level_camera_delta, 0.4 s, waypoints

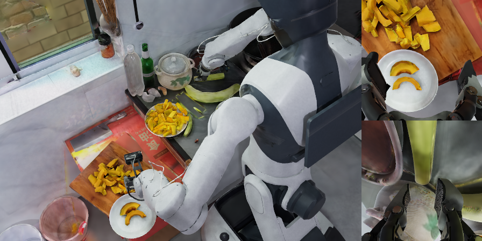R 95 1275 1229, -24 91 34, 14 38 -92, 37. L -171 1290 652, -28 82 50, 93 9 36, 106. Camera 1326, 0 80 60, 100 0 0

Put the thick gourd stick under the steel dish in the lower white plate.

R491529509499500501501 L522435606504505506501
